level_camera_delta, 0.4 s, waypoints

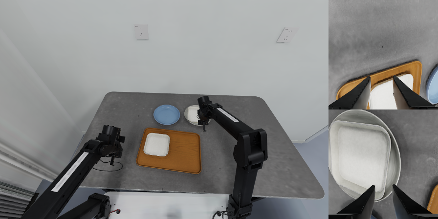R 242 690 553, 8 88 47, -2 47 -88, 21. L -220 657 345, 8 86 50, 15 -50 85, 26. Camera 791, 0 73 68, 100 0 0

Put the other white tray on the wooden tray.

R498519511491510509499 L483499476499499500501
